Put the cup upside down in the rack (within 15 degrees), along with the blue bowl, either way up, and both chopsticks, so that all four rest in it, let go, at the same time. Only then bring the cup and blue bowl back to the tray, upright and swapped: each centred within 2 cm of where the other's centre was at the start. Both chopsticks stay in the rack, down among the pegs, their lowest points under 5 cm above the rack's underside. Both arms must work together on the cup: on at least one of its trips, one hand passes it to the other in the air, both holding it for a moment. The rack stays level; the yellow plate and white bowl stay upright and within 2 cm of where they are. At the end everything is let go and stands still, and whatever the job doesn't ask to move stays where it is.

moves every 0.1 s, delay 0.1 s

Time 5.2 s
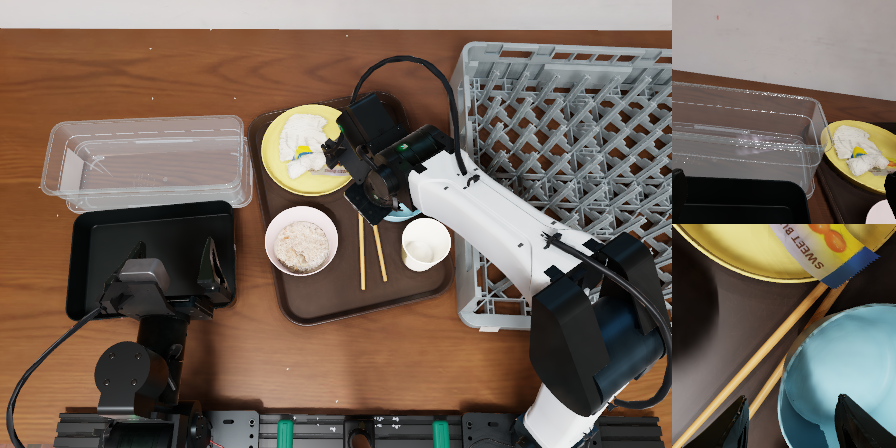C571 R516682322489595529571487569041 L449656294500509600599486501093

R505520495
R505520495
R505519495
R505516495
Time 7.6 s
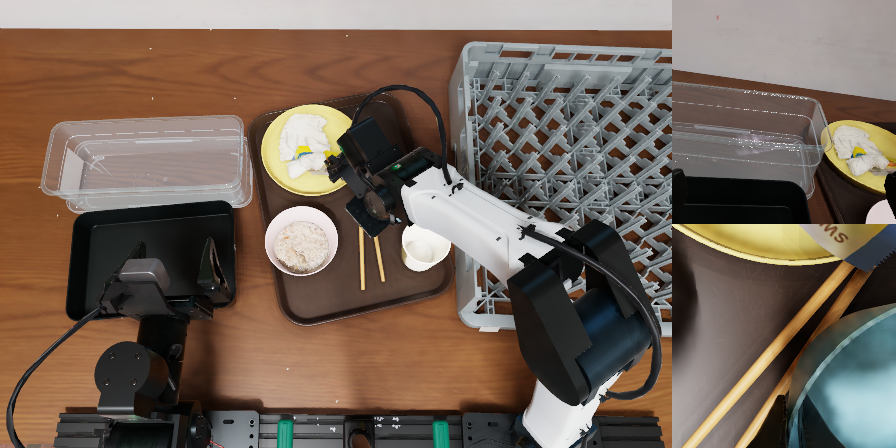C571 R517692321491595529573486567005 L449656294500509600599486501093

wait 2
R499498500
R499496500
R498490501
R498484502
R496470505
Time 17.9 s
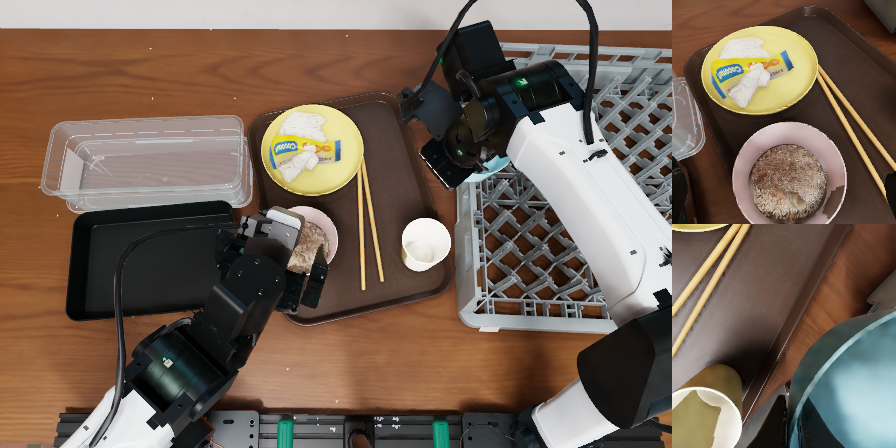C571 R541659326492596527575488566005 L486658296526557578594503466093

R533486500506496501496 L528485505494506503500
R541487499505497500496 L535485505492508504500
R531486500505497500496 L528486504495506502500
R530486500506497499496 L529487503494507501500
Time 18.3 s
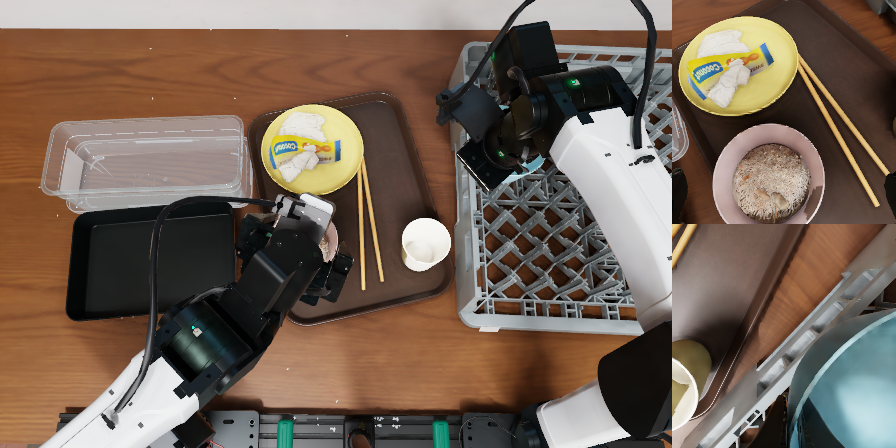C571 R553659325492596527574488566005 L493657297526565571592506461093

R532487499506497499496 L531489503493508502500
R540487499506497499496 L538489504491509503500
R531487500505497500496 L531490502494508502500
R530487500505496499496 L531492502494508502500
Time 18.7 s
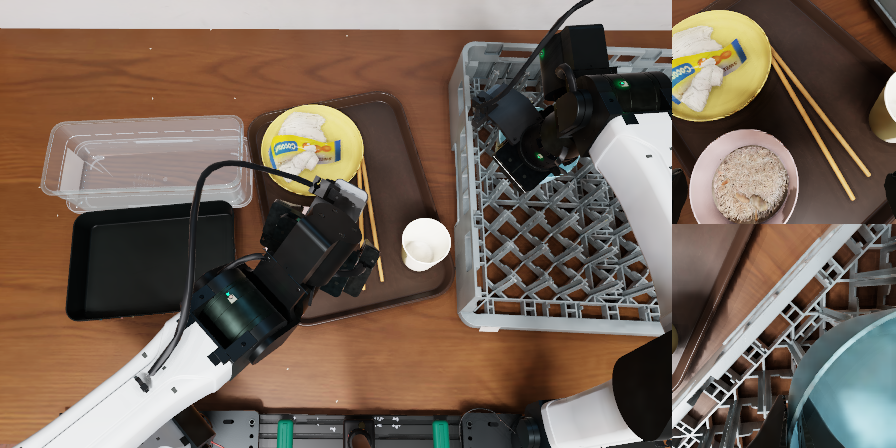C571 R565660325492596528574487565005 L501656298527573563588507454093

R532488499505496499496 L532495501492509503500
R540489499505497499496 L538497503491510504500
R531488498505497499496 L531497501494509502500
R530488499505496499496 L531499501494509502500
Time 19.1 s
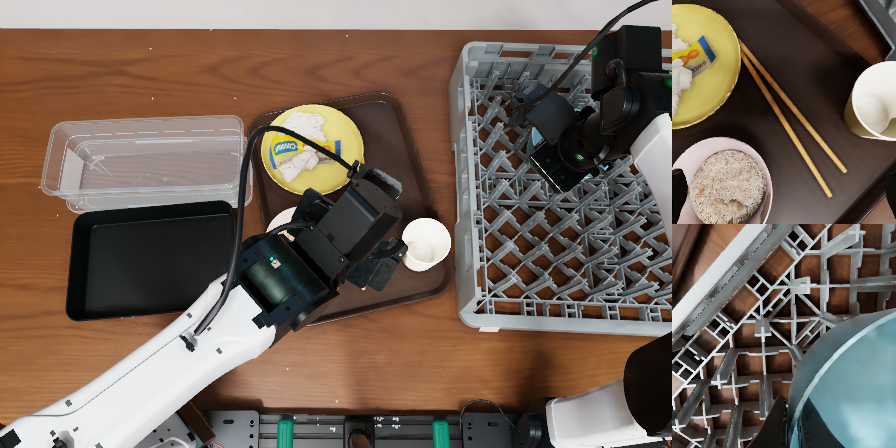C571 R577660325493596528574486565005 L509656299528580553585506447093

R532489499504496499496 L533502500492510504500
R539490498504497499496 L539505502491511504500
R530490500504497498496 L531504501493510503500
R528494502504496498496 L531505500493510503500
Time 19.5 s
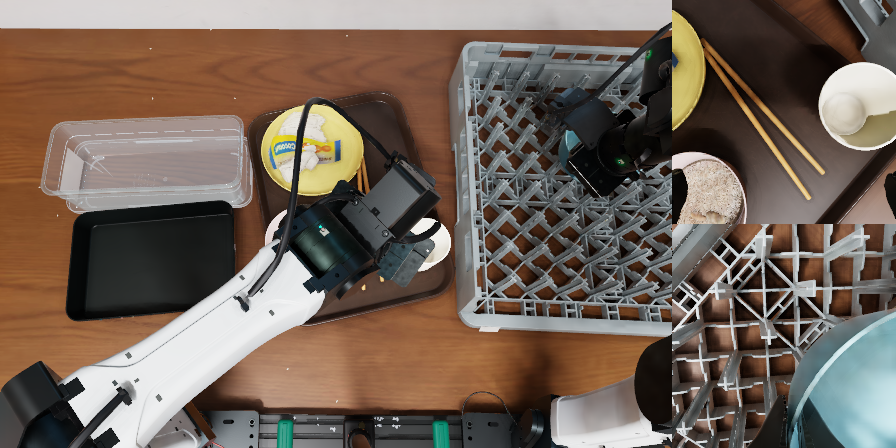C571 R589660324493595529574485565005 L518659300527586543581505441093

R527496504503496499496 L532506500493510503500
R528498504503497499496 L535508501493511503500
R524498506503497499496 L527507499494509503500
R518497507504497499496 L524504499495508502500
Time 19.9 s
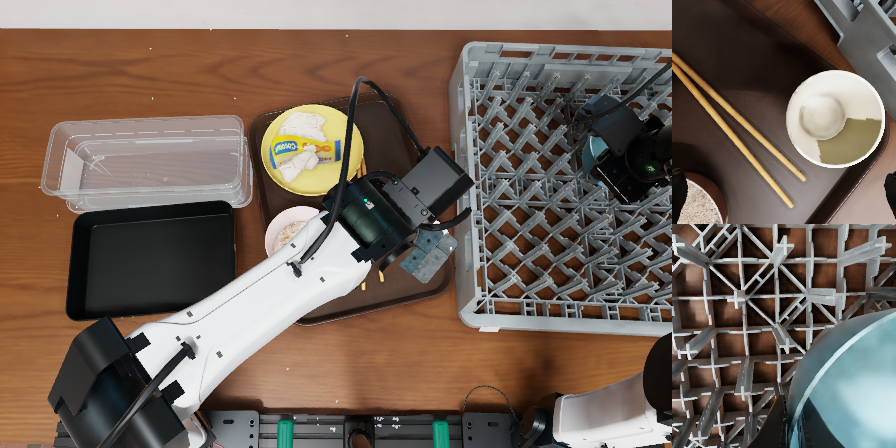C571 R596661322494596529574485566005 L524661301526590535576503436093

R515496509505497499496 L522502499496508501500
R514496509505498499496 L521502499496507501500
R512497508504498499496 L518503498496507501500
R510497507503499499496 L517502499497506501500
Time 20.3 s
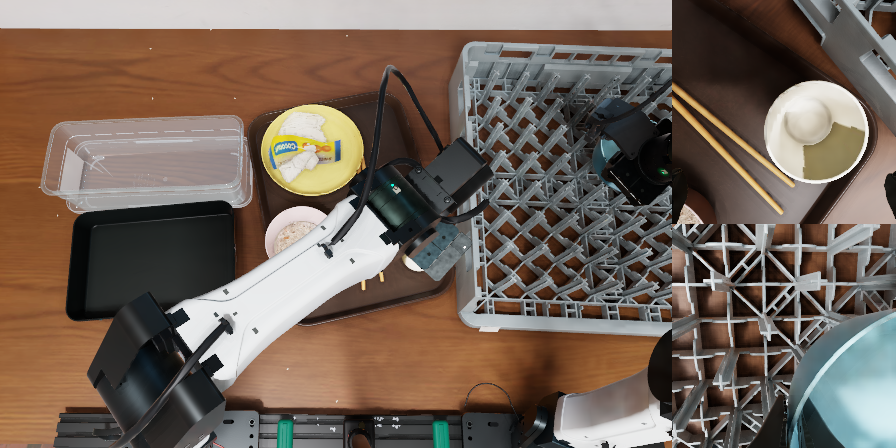C571 R601662322493595529573484567005 L529664301525593528573501432093

R508497506503499499496 L515501499498505501500
R507498506503499499496 L515501499498505501500
R507500506503499499496 L515502498497505501500
R506503505 L514502498497505501500
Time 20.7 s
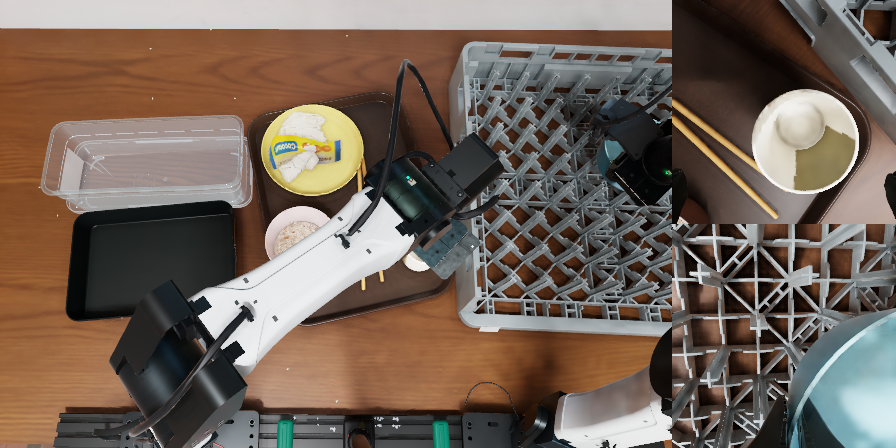C571 R604663323494595530572483567005 L532665301524594524571500430093

R504503504 L512501498498505500500
R502503502 L510499498499504500500
R502501502 L508498498500504499500
R502500502 L508498498500503499500
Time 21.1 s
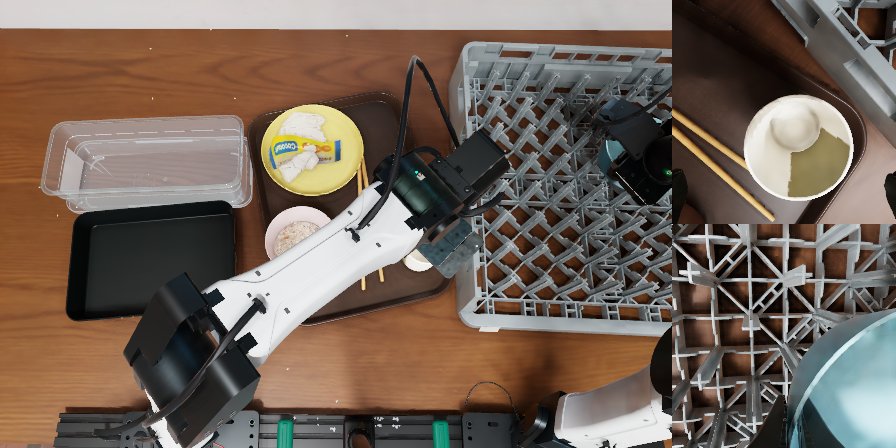C571 R604664324494595531572482567005 L534666301523595522570499429093

R502500502 L507499498500503500500
R502500502 L507499498
R502500502 L506499499
L503500499
hold
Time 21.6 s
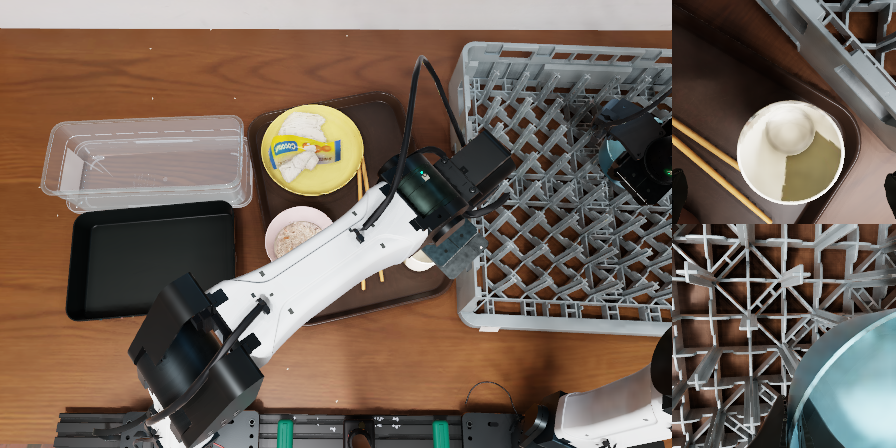C571 R605664324494595531572482567005 L535665301524594522568499427093

hold
hold
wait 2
R500500501 L500502499
R500501501 L500504498
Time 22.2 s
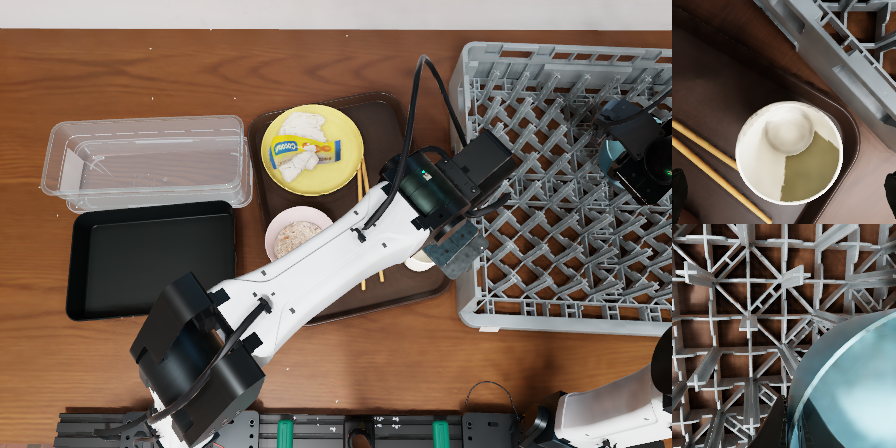C571 R605664324494595532572482568005 L535665301524595522568499427093

R500503500 L500511497
R500506499 L499517496
R499509498 L496527494
R499512497 L494531493
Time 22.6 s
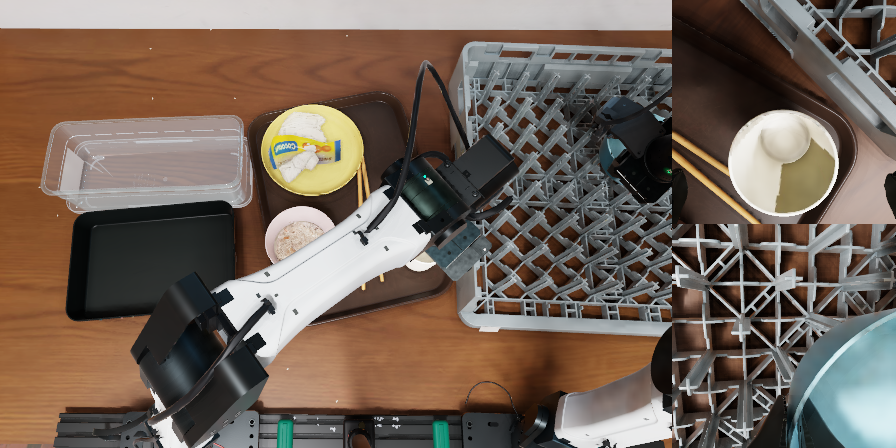C571 R605664325495594533571480567005 L537667301526594523567499426093

R499512497 L494531494
R499512497 L494530496498499502500
R499511497 L494526497
R499510497 L494524497
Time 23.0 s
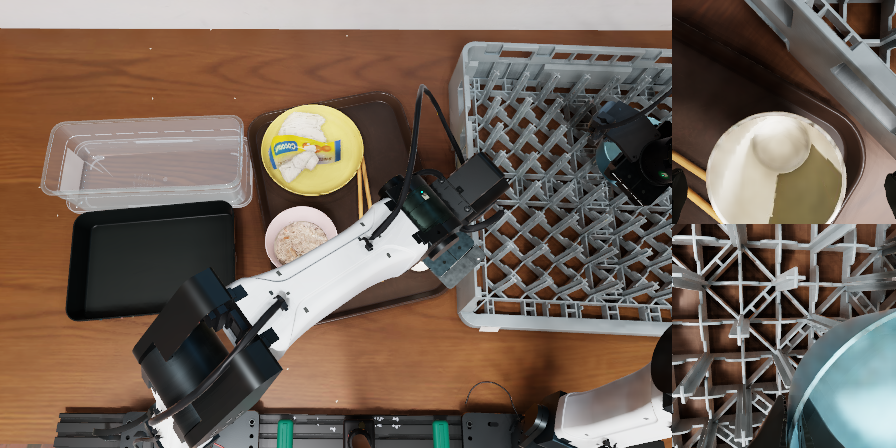C571 R605667325495594533571480567005 L537675300526594522567499426093

R499509497 L494521497
R499508498 L494519497
R499508497 L494518497
R499507498 L494518497
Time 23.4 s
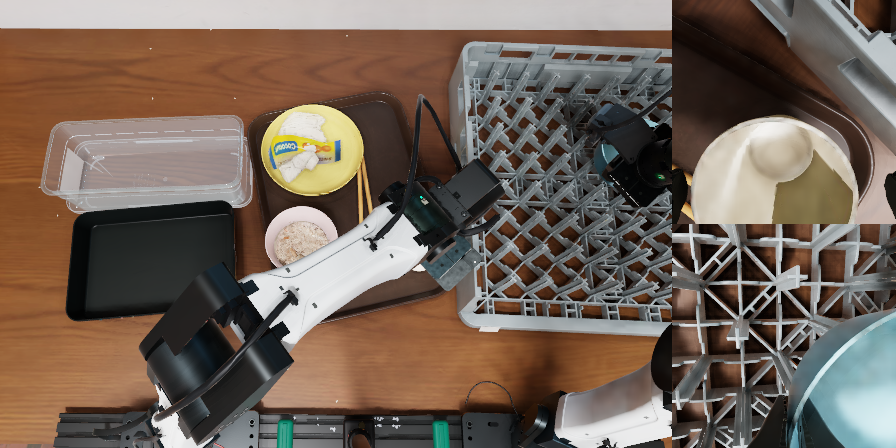C571 R605669325495594533571481567005 L537679300526594522567499426093

R499507497 L495518497
R499506498 L494516497
R499506497 L494514497
R499505498 L494512497
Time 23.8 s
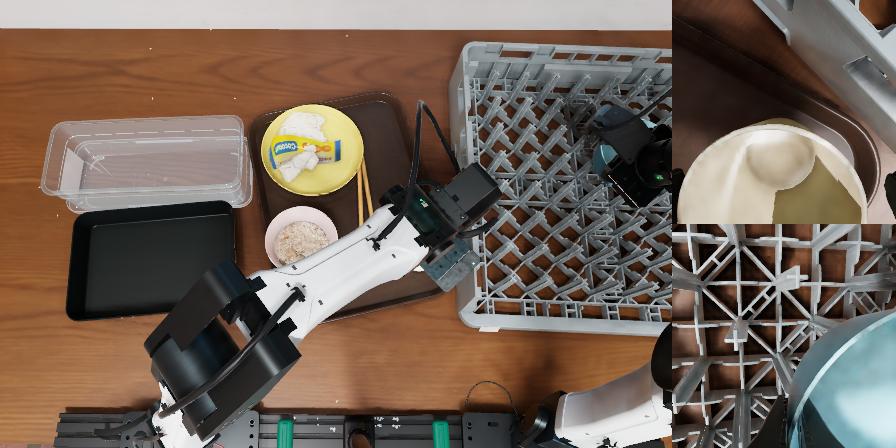C571 R605669326494594533571481567005 L537681301526594522567499426093

R499505497 L494511497
R499505497 L494511497
R499504497 L494510497
R499503498 L494510497
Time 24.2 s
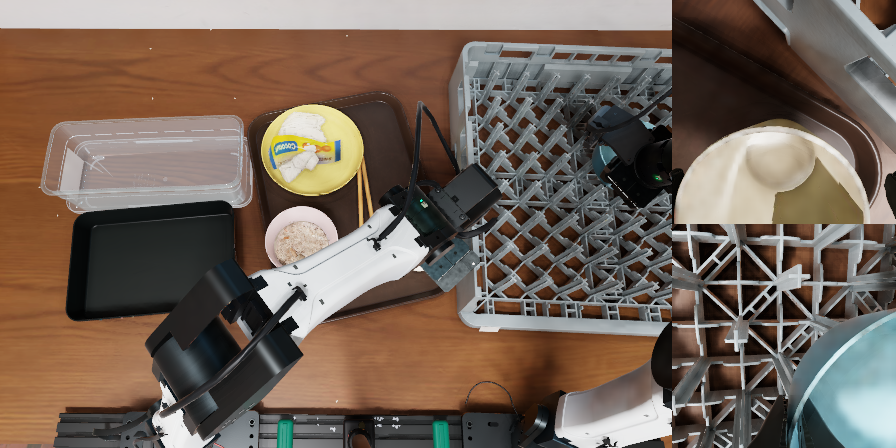C571 R605670325494594532571481567005 L538682301526594522567499426093

R499501499 L494510497
L495508497
L497504499
hold
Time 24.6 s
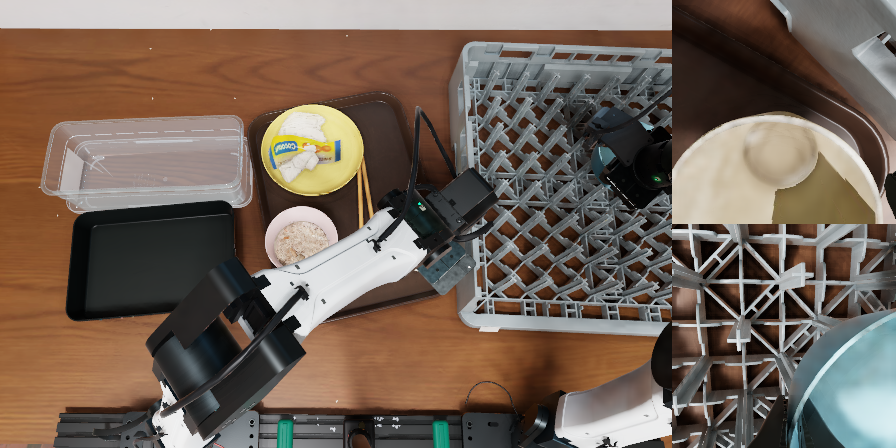C571 R605671325494595532572482567005 L536684300524595521567499426093

hold
hold
R500501499500500500532 L499500501500500500460
R500501499500500500532 L499500501500500500460
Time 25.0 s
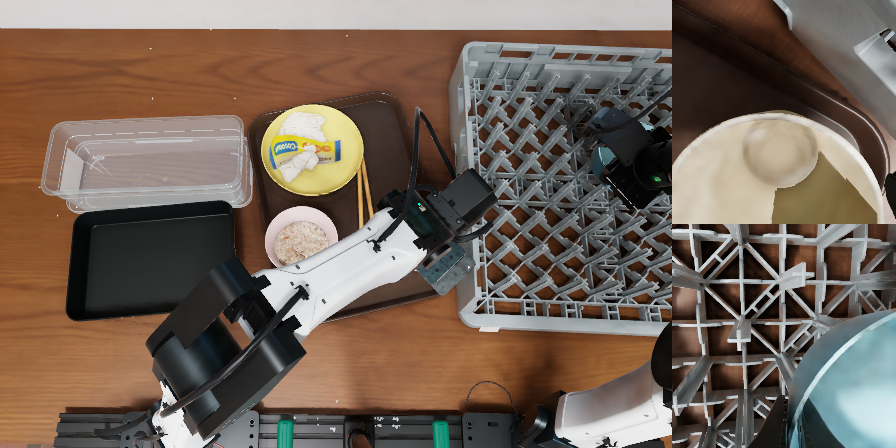C571 R605671325494595532572482567011 L536684300524595521567499426083

R500500500500500500520 L500500500500500500460
L499500500500500500460
L499500501500500500460
hold
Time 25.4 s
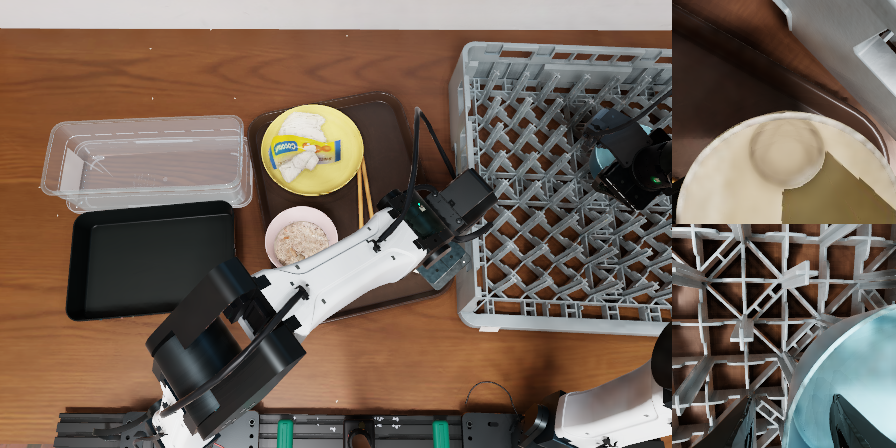C571 R605671325494595532572482568036 L536684300524595521567499426073

R500497501 L500498501
R500495502 L500496500
R501487503 L501490501
R502479504 L502483502
R501468506501501501500 L503473504500500498490
R499463507501501502500 L506464507501499495490
R492464506500503506500 L507457509501498490490
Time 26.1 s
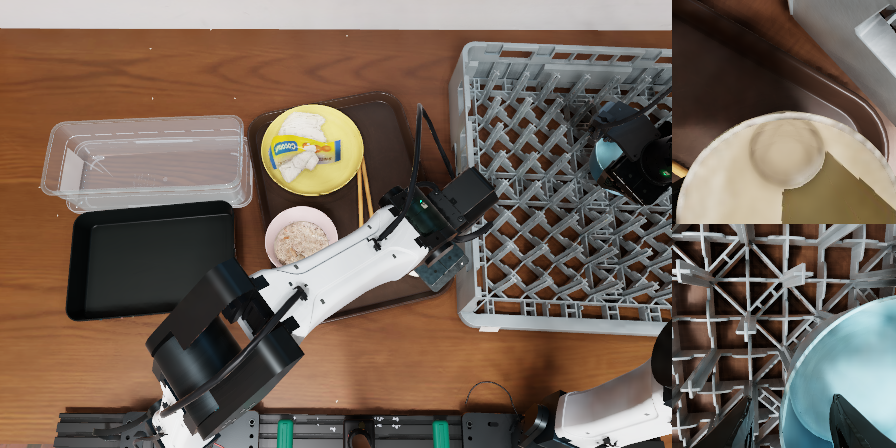C571 R605665324493595530572484568036 L535682298522596518567499426073

R486466505499504509500 L504453509500496487490
R477474502498506515508 L498451509498494483490
R471480501497508518508 L495448509497492479490
R465486499496509522508 L492454506496491476490
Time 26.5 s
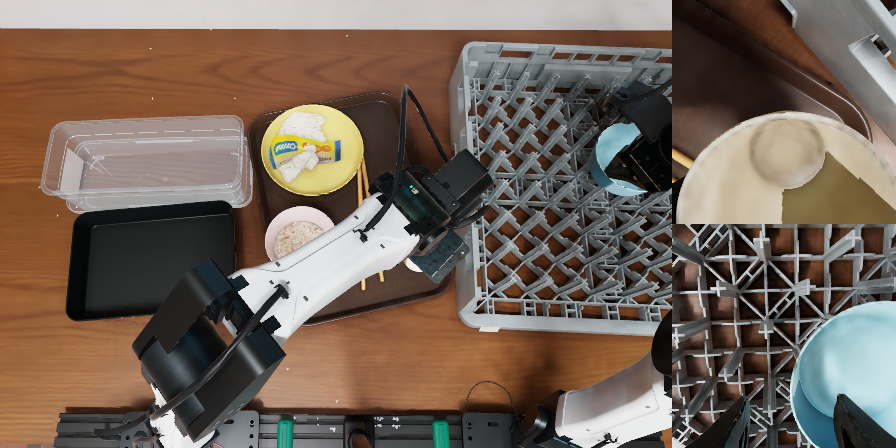C571 R602657324487595527575491566040 L534678299526595516569493428073

R461489499495509523505 L488464501493491476490
R457489499495509525507 L487471497491491477490
R456488499495509525505 L487471497491492476490
R456488498495509526507 L488469497491492476490
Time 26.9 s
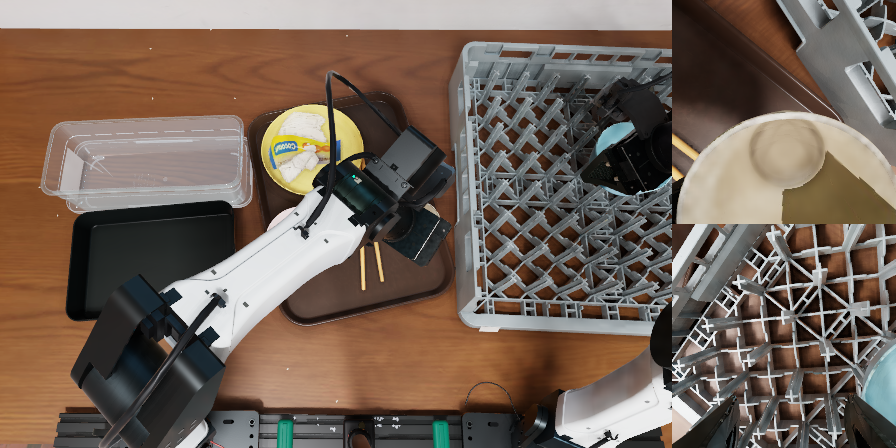C571 R591654321466592521580516558050 L530670302547587515574471439073

R455489497494509526505 L488468496491492475490
R454490494492509527507 L488468496491492475490
R453490491491509527505 L488469495491492475490
R453489491491510527507 L487468496490492476490
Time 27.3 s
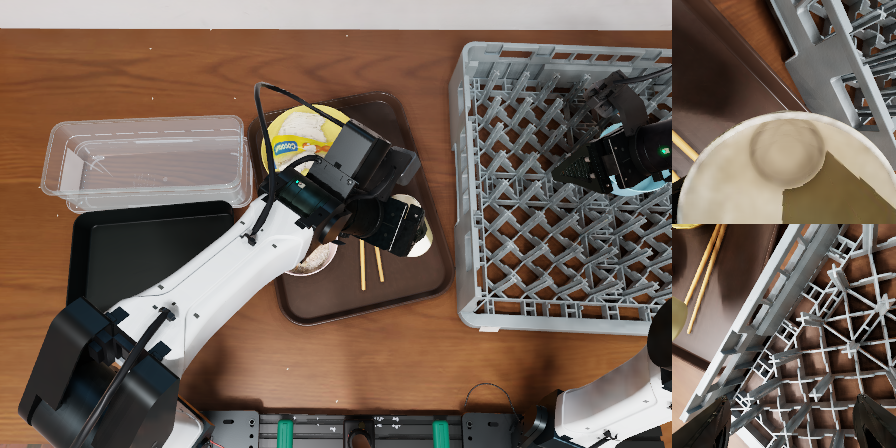C571 R579653319447583519578539549059 L524665303564576514571450450073

R453486490492510527505 L487468495490493476490
R453482490493510527507 L487468496491493475490
R454477491495510526505 L487469495491493475490
R454475492496509526507 L486470494490493476490
